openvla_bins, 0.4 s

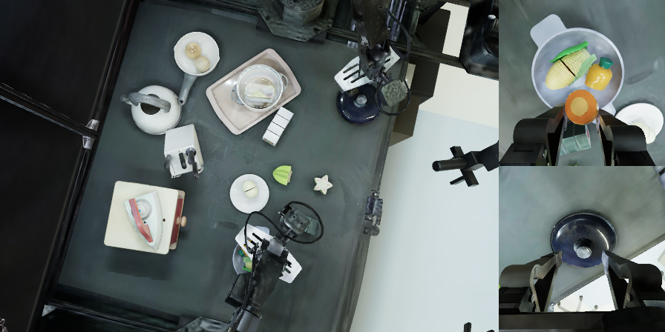R 274 -196 1033, 13 31 94, 86 -51 5, 51. L 35 198 973, 0 8 100, -78 -62 5, 30. Camera 1082, 0 -10 -99

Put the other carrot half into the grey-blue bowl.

128 128 128 128 128 128 202 128 128 128 128 128 128 0
